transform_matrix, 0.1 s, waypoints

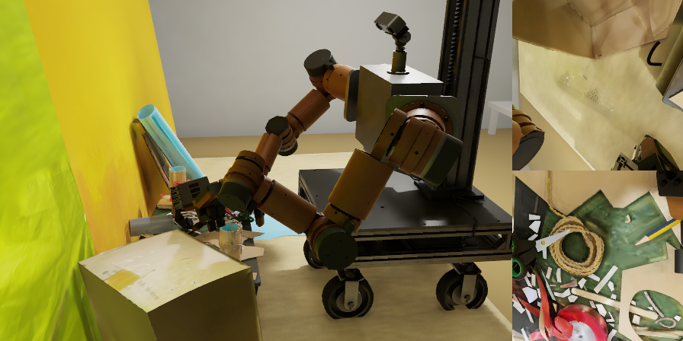R 618 -138 10, -8 -4 -100, -89 45 6, 10, tips -96 -82 140, -79 -89 137, -55 -104 134, -38 -90 42, -19 -109 35. L 447 224 184, -51 31 -80, 76 -27 -59, 151, tips -95 46 167, -181 205 114, -158 229 110, -37 91 42, -19 109 34. Camera 561 1713 911, -10 -93 -34, -99 10 0
right matrix: -0.448 -0.890 -0.082 0.618 -0.891 0.452 -0.038 -0.138 0.070 0.056 -0.996 0.010; gripper: 0.010; thumb: -0.096 -0.082 0.140; index: -0.079 -0.089 0.137; middle: -0.055 -0.104 0.134; ring: -0.038 -0.090 0.042; little: -0.019 -0.109 0.035
left matrix: 0.401 0.764 -0.506 0.447 0.911 -0.273 0.310 0.224 0.098 -0.585 -0.805 0.184; gripper: 0.151; thumb: -0.095 0.046 0.167; index: -0.181 0.205 0.114; middle: -0.158 0.229 0.110; ring: -0.037 0.091 0.042; little: -0.019 0.109 0.034

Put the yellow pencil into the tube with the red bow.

right matrix: -0.450 -0.891 -0.056 0.617 -0.890 0.453 -0.055 -0.141 0.074 0.025 -0.997 0.010; gripper: 0.009; index: -0.078 -0.089 0.137; middle: -0.055 -0.105 0.134; ring: -0.038 -0.091 0.042; little: -0.019 -0.109 0.034
left matrix: 0.401 0.763 -0.506 0.446 0.911 -0.273 0.310 0.225 0.099 -0.585 -0.805 0.184; gripper: 0.150; thumb: -0.095 0.048 0.166; middle: -0.158 0.229 0.108; little: -0.019 0.110 0.034
